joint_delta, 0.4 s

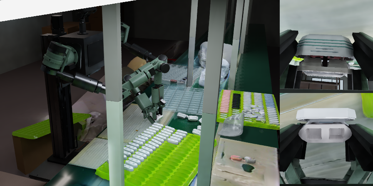R joints 159 -111 -101 -51 13 115 60, 437 21 50, 1 1 -100, -28 -96 -1, 54. L joints 19 88 21 -108 -14 88 59, 431 22 13, 68 -24 -69, 31 95 -3, 61. Camera 938 -1677 846, -32 88 -34, 94 34 0

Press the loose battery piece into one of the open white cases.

R501508479502523497509514 L502495496500495491499496
